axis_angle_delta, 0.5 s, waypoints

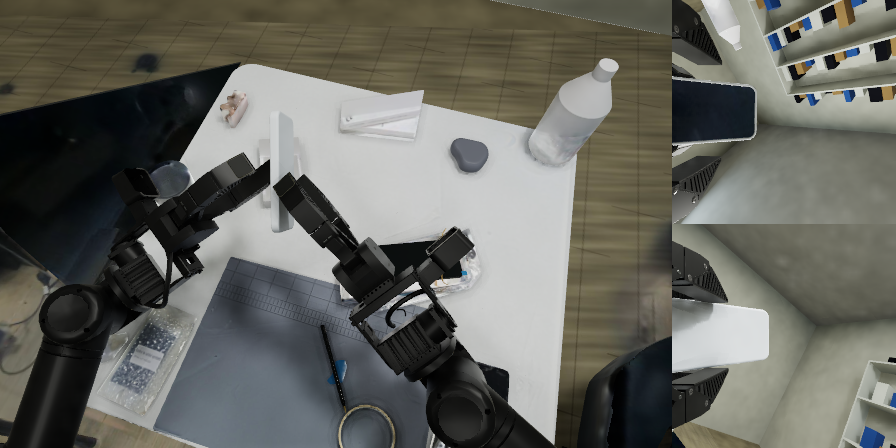R 450 158 287, 47 82 31, 55 1 -84, 75. L 466 192 297, 64 -65 41, -54 -1 84, 99. Camera 172 10 759, 44 14 -89, 30 -95 0

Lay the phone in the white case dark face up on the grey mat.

right position: 0.0 0.0 0.0; gripper: 3.4
left position: 0.2 -1.1 0.2; rotation: 0.08 -1.00 -0.03 0.1; gripper: 9.8
